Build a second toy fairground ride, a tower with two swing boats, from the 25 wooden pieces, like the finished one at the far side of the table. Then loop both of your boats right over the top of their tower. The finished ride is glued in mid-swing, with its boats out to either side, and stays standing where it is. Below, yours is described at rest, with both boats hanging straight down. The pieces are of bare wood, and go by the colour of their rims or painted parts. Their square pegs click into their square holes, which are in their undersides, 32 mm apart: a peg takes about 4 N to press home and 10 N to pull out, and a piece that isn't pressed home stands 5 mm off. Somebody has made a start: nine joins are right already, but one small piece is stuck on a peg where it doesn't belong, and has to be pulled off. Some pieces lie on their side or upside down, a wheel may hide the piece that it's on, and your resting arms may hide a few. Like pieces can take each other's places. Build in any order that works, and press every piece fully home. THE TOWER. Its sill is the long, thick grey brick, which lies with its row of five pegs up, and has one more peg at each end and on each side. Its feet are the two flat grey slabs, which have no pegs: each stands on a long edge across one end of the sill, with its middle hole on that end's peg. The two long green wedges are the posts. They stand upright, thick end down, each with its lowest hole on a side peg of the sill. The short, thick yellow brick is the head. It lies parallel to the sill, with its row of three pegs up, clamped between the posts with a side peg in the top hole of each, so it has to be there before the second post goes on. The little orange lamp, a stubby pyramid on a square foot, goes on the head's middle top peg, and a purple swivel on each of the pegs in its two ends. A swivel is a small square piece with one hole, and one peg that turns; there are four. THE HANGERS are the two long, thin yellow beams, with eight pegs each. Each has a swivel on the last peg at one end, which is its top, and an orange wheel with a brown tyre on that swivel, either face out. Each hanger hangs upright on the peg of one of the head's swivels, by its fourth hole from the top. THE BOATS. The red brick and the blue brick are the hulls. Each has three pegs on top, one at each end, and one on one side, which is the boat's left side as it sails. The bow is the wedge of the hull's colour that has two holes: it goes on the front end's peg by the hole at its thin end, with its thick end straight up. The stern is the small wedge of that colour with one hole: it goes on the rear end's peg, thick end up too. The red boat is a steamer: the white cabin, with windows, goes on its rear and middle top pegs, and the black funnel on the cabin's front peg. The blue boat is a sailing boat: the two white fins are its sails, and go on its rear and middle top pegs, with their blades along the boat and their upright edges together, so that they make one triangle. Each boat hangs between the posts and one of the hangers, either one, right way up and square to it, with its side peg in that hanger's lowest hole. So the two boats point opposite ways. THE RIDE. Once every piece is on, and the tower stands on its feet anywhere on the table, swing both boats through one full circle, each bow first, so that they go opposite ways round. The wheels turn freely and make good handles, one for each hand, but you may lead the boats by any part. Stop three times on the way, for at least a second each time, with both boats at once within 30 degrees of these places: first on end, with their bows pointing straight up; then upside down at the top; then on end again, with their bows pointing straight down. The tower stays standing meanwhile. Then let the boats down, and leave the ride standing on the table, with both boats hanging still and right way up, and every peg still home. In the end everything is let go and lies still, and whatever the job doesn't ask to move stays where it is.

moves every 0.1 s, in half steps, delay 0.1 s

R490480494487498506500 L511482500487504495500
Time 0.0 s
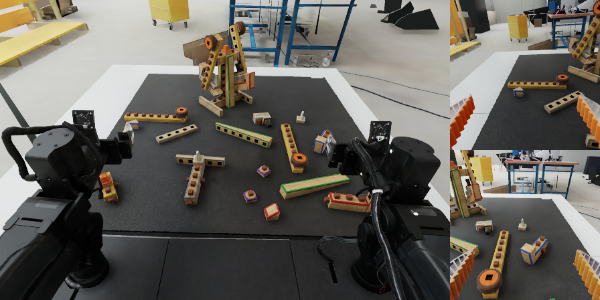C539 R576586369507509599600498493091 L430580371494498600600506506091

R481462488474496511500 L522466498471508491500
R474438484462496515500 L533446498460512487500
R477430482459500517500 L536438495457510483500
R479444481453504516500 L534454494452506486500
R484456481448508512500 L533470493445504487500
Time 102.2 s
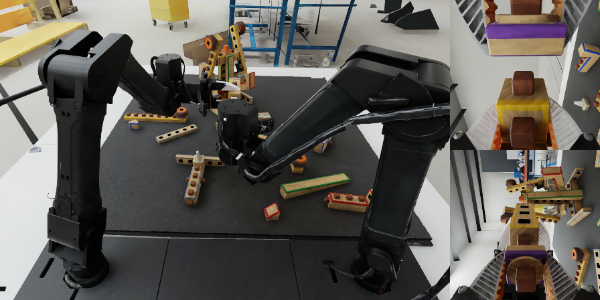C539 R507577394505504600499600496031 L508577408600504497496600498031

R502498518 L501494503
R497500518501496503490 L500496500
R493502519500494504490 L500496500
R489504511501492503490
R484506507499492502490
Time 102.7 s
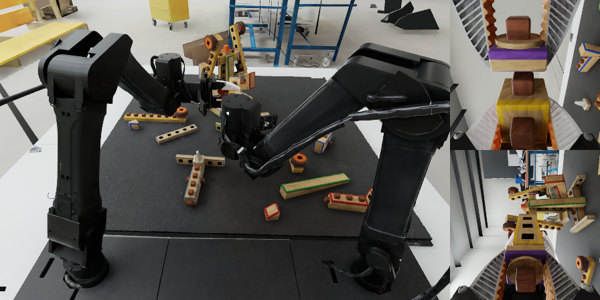C539 R510576397509503600498600497031 L508577408600504497496600498031

R484506502499492502490
R482506502501492503490
R484508502499492502490
R484508502499492502490
R485504501501492503490
R485504501501492503490
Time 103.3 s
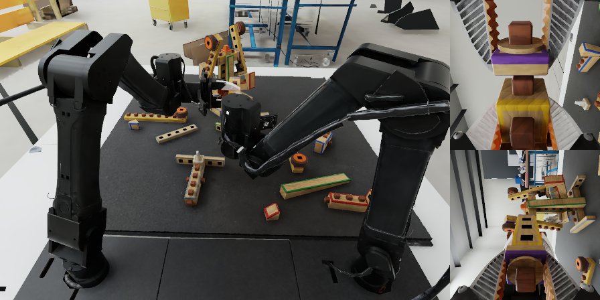C539 R510577397509504600498600497031 L508577408600504497496600498031

R485504501501492503490
R485504501501492503490
R485504501501492503490
R487504501501492503490
R487500501501492503490
R487502499501492503490
R489502500501494503490
R489502500501494503490
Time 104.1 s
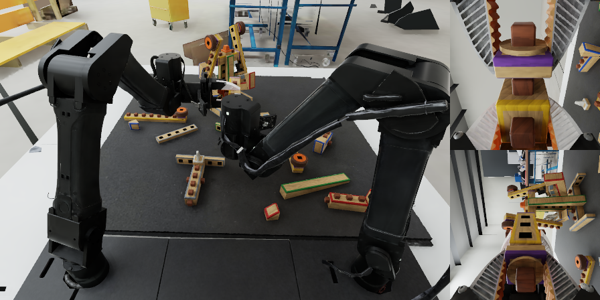C539 R510577398508504600498600497031 L508577408600504497496600498031

R489502500501494503490
R491502501501494503490
R491502501501494503490
R491502501501494503490
R491502501
R491502501
R494502500
R496502500
hold
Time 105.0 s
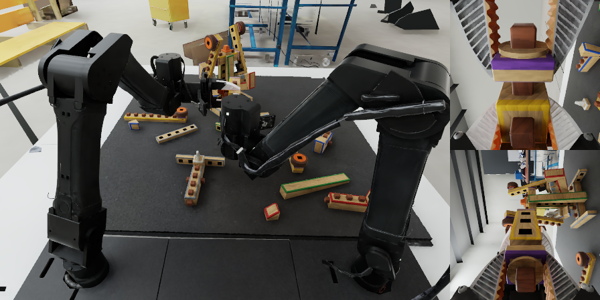C539 R509577398506503600497600497031 L508577408600504497496600498031

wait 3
R503502503 L501498498
R504500506500502500490 L502498494501502498490
R506500507 L502498490501504498490
R505500508500502500490 L502498488501506498490
R505500508 L502500488498506499490
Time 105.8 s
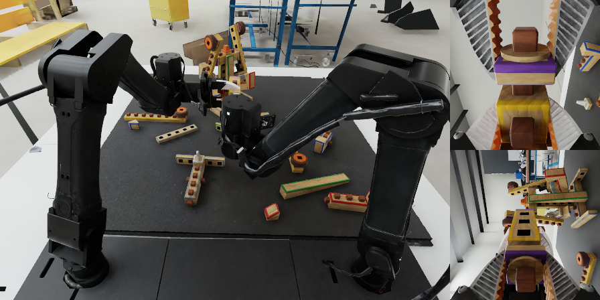C539 R509577398505503600497600497031 L508577408600503497497600500031

R506500507 L502502488498506499490
R506500507 L502502488497506501490
R504500506 L502502488497506501490
R504500506 L502502488497506501490
R504500506 L502502488496506500490
R506500507 L502502488496506500490
R506500507 L502502488497506501490
R504500506 L503502486497506501490
R504502506 L503502486497506501490
R504500506 L503502486496506500490
R504500506 L503502486496506500490
R504500506 L503502486496508500490
R504500506 L503502486497508501490
R505500504 L503502486497508501490
R505500504 L503502486496508500490
R505500504 L501502485496508500490
R505500504 L501502485496508500490
R505500504 L502502484496508500490
R503500503 L502502484496508500490
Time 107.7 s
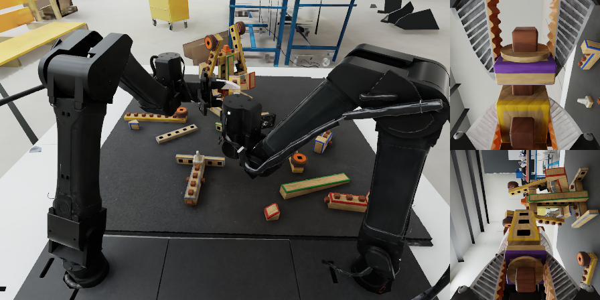C539 R509577399505503600497600497031 L508577408600503498497600500031

R503500503 L502502484496508500490
L502502484496508500490
L503502482496510500490
L503502482496510500490
L503502482496510500490
R494494500501498503490 L503502475496512500490
R486488497503494503490 L504502472496514500490
R480482497504490506490 L505502470496516500490
R482482497504490506490 L505502470496516500490
R476480495506488507490 L504502467496518500490
R472474496508486507490 L505502464496518500490
R468472494507482509490 L506502462496520500490
R464468495509480510490 L507502460496522500490
R460466493511478511490 L508502458496522500490
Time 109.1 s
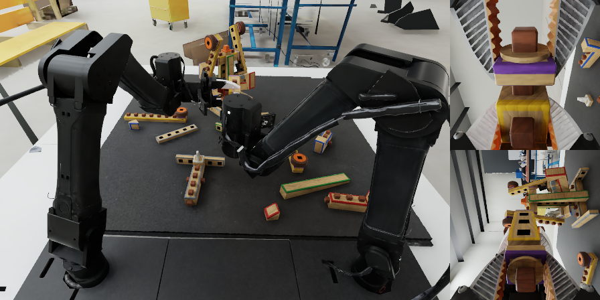C539 R508577399504503600497600497031 L508577409600503498497600500031

R467468492509482510490 L506504462496520500490
R468470490509484510490 L506504468496516500490
R468468490509484510490 L506504468496516500490
R468468490509484510490 L506504468496516500490
R468470490509484510490 L506504468496516500490
R468470490509484510490 L506504468496516500490
R468470490509484510490 L506504468496516500490
R468470490509484510490 L506504472496514500490
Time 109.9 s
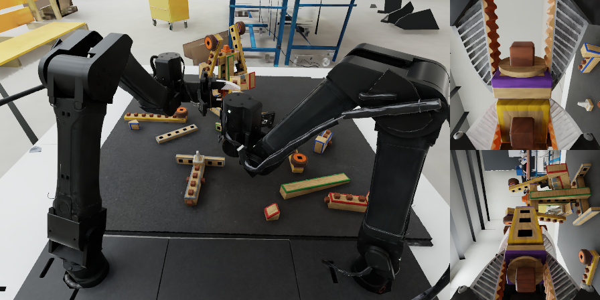C539 R508576400503502600496600498031 L508576407600503496497600500031

R468468490509484510490 L506504472496514500490
R475472493508488507490 L507502464496518500490
R480476497507490505490 L508500458496520500490
R484478498507494505490 L507500453496524500490
R489482500506496502490 L507500447494526500490
R495484502504498500490 L507498443493528502490
R498486506504502500490 L507498436493530502490
R500488506 L507498436496530500490
R500488504 L507498438496530500490
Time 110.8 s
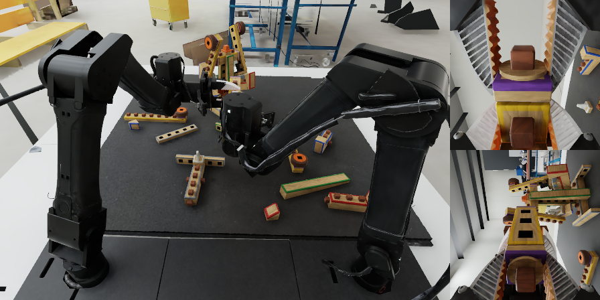C539 R508576400503502600498600498031 L508577407600503494497600500031

R500488504 L508498439494530500490
R500486504 L508496439494530500490
R499486504 L508498439493530502490
R500488504 L508498439493530502490
R500488504 L508498439493530502490
